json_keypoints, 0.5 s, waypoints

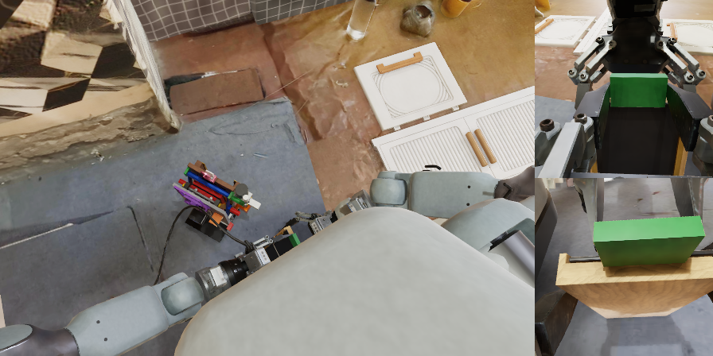R 179 -95 140, 8 89 -45, 100 -8 2, 95. L 178 -105 197, -7 -95 -30, -100 8 -1, 44. Camera 98 18 1202, 25 -15 -96, -52 -85 0
{"right": {"points": [169.6, -201.1, 194.3, 122.1, -89.9, 138.8, 236.6, -99.3, 141.0]}, "left": {"points": [186.2, 9.1, 233.3, 145.9, -102.5, 197.0, 209.4, -107.6, 197.9]}}

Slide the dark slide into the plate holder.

{"right": {"points": [169.6, -201.1, 194.3, 127.9, -90.4, 138.9, 230.8, -98.8, 140.8]}, "left": {"points": [186.3, 9.1, 233.3, 138.6, -101.6, 195.8, 217.0, -107.9, 197.0]}}
